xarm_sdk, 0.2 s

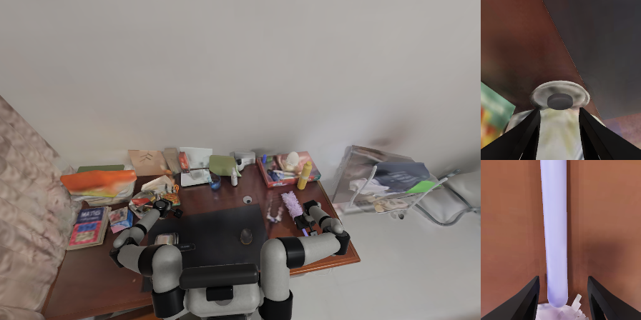R 355 -414 29, 1 1 -100, -24 97 1, 44. L 488 394 35, 11 35 -93, -95 31 0, 34. Camera -111 -49 1178, 65 -3 -76, -6 -100 -1
right.set_servo_cartesian([355.4, -414.2, 29.0, 179.7, 0.6, -166.3])
right.set_gripper_position(415)
left.set_servo_cartesian([487.7, 394.3, 34.7, 180.0, 21.4, -108.1])
left.set_gripper_position(326)

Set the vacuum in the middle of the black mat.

right.set_servo_cartesian([355.2, -416.6, 64.7, 180.1, 0.3, -166.6])
right.set_gripper_position(422)
left.set_servo_cartesian([474.6, 371.9, 88.6, 179.9, 21.3, -107.8])
left.set_gripper_position(340)
